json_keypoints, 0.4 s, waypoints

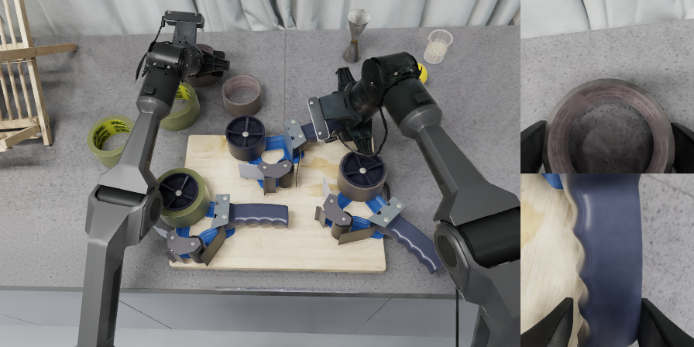R 457 -116 59, 28 19 -94, 92 23 32, 41. L 643 184 49, 69 -2 -72, -11 -99 -8, 82. Camera -3 -19 722, 47 7 -88, 3 -100 -7
{"right": {"points": [424.0, -138.2, 172.2, 428.9, -122.6, 49.4, 485.3, -108.5, 68.7]}, "left": {"points": [560.2, 186.2, 135.4, 637.6, 133.8, 44.5, 648.6, 234.9, 52.9]}}

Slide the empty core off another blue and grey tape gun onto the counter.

{"right": {"points": [424.0, -138.1, 172.3, 436.3, -120.7, 52.1, 477.5, -110.4, 66.1]}, "left": {"points": [560.6, 184.9, 137.4, 638.1, 122.0, 49.1, 651.5, 236.9, 55.1]}}
